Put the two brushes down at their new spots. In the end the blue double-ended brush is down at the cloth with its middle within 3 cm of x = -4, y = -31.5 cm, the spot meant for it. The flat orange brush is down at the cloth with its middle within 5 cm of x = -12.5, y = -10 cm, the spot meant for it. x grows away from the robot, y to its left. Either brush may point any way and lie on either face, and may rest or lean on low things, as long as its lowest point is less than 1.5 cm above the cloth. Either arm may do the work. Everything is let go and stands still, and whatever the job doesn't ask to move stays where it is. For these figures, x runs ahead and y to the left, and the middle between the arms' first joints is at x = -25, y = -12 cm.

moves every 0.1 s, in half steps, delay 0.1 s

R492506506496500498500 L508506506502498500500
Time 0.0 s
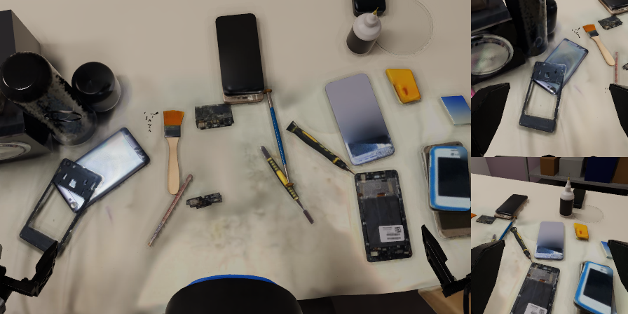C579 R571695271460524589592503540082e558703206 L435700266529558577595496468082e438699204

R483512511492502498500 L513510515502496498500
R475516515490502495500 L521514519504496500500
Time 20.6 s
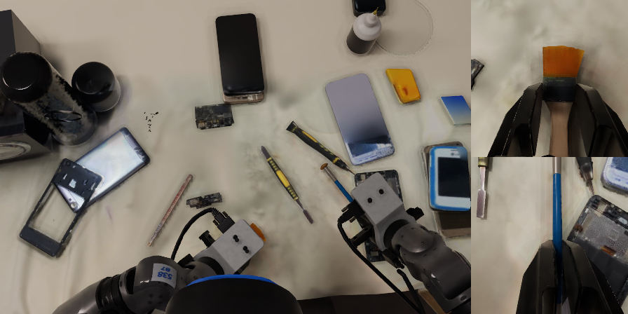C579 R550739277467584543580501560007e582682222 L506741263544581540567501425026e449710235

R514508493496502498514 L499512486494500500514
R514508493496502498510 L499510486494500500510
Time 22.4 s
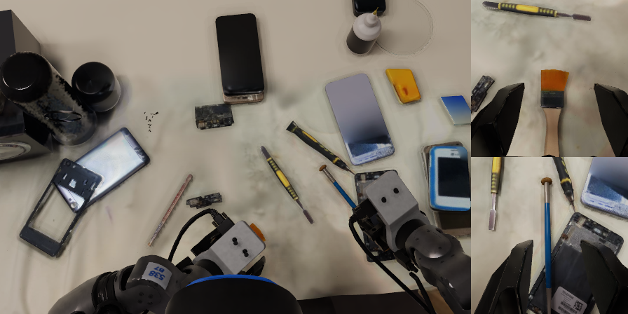C579 R550729279463579550581501559037e584676219 L508731263550575543566499425057e449709237

R494494504 L500494506
R496496504 L502494506
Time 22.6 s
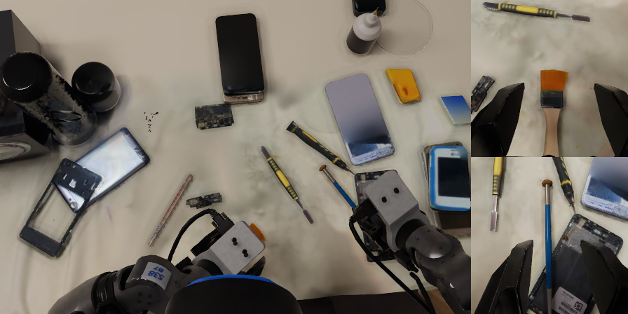C579 R550729279463579550581501559037e584676219 L508731263550575543566499425057e449709237

R496496504 L502494504
R496498502 L500496502
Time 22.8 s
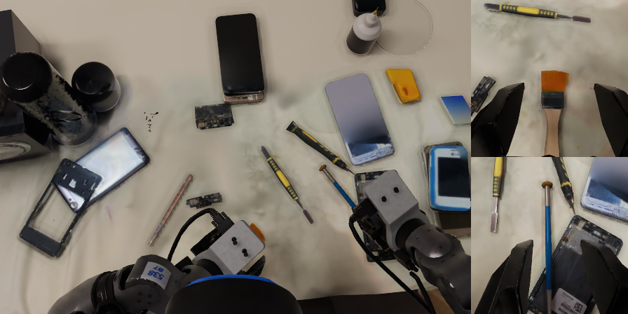C579 R550729279463578550581501559037e584676219 L508730263550575544567499425057e449709237

R496498502
hold
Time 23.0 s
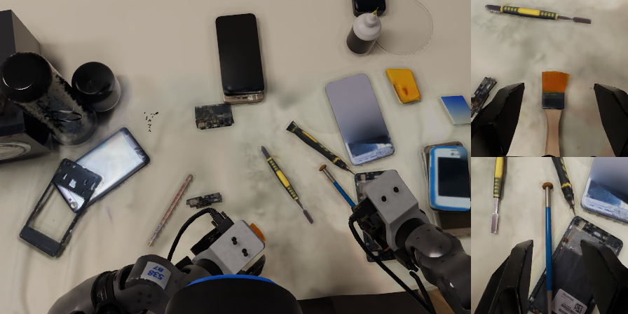C579 R550728279462578550580501559037e584676219 L508730264551574544567499425057e449709237

hold
hold
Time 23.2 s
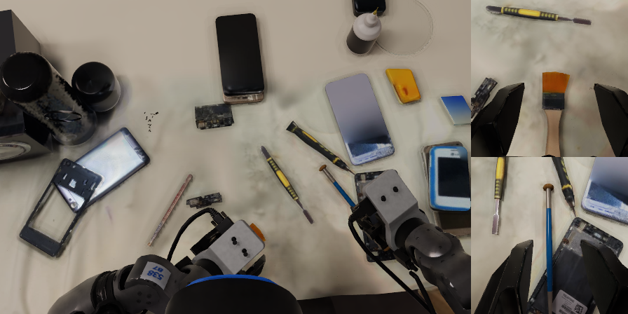C579 R550728279462578550580501560037e584676219 L508730264551574544567499425057e449709237

hold
hold
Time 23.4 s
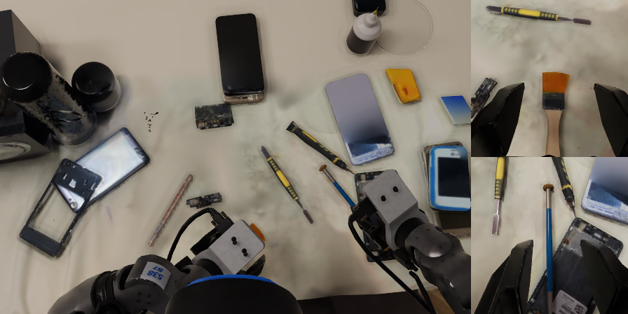C579 R550728279462578550580501560037e584676219 L508730264551574544567499425057e449709237

hold
hold
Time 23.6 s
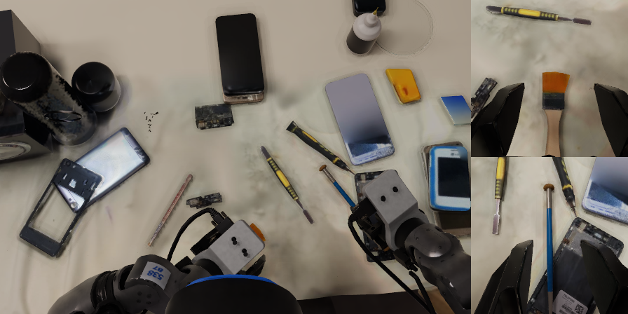C579 R549728279462578550580501560037e584676219 L508730264551574544567499425057e449709237

hold
hold
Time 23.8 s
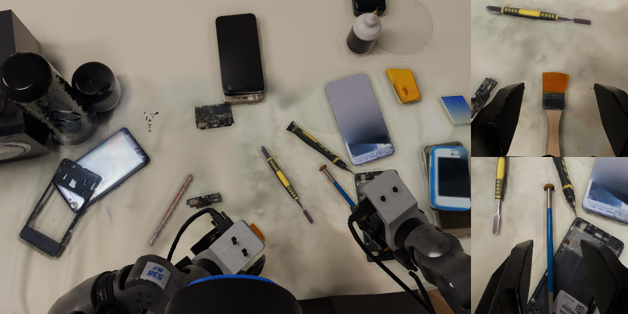C579 R549728279462578550580501560037e584676219 L508730264551574544567499425057e449709237

hold
hold
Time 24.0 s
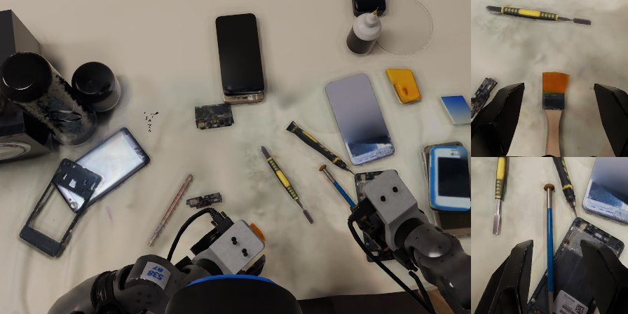C579 R549728279462578550580501560037e584677219 L508730264551574544567499425057e449709237

hold
hold
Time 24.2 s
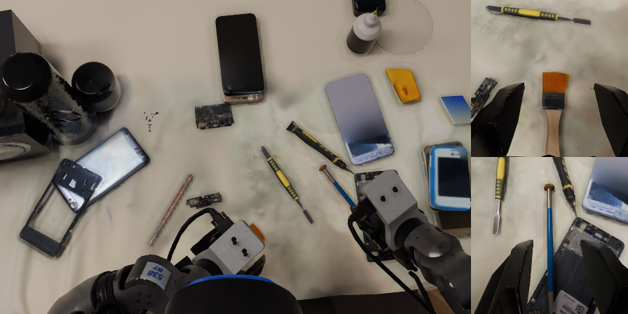C579 R549728279462578550580501560037e584677219 L508730264551574544567499425057e449709237

done
